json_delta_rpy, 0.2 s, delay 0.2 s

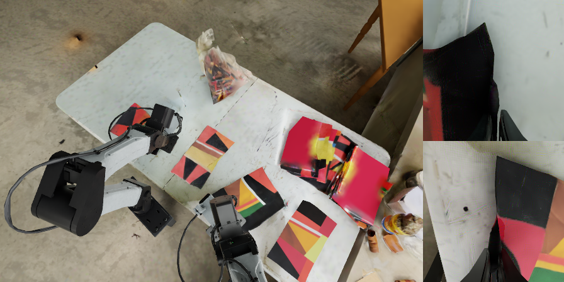R 148 6 39, 23 32 -92, 97 -6 23, 9. L 216 350 31, 30 31 -90, 29 -93 -23, 9. Camera 63 -25 787, 31 29 -90, 68 -74 0

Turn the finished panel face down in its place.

{"right": {"position": {"x": 0.1, "y": -0.1, "z": -0.6}, "rotation": {"roll": 0.0, "pitch": 0.2, "yaw": 0.0}, "grip": 0.07}, "left": {"position": {"x": -0.2, "y": -0.4, "z": -0.6}, "rotation": {"roll": 0.2, "pitch": 0.0, "yaw": 0.0}, "grip": 0.07}}
